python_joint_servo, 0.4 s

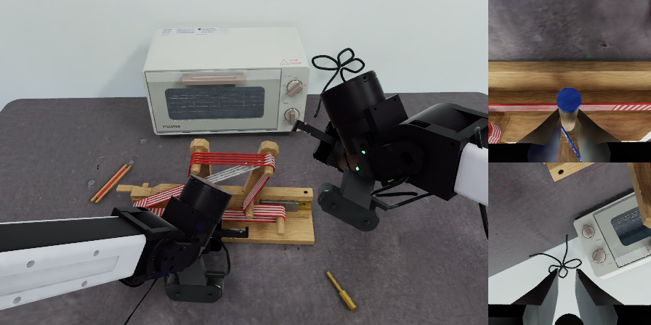R joints 35 89 77 -33 27 -129, 399 -130 217, 76 -2 -64, 31 88 35, 14. L joints -38 97 55 -8 -24 155, 374 95 70, 70 -5 -71, 7 100 0, 13. Camera -38 32 606, 73 -3 -69, -3 -100 0
right.servo_j([0.606, 1.556, 1.336, -0.569, 0.468, -2.257])
right.gripper.move(0.014)
left.servo_j([-0.668, 1.695, 0.961, -0.143, -0.420, 2.703])
left.gripper.move(0.013)

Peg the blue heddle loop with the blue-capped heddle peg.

left.servo_j([-0.652, 1.714, 0.975, -0.121, -0.405, 2.723])
left.gripper.move(0.000)
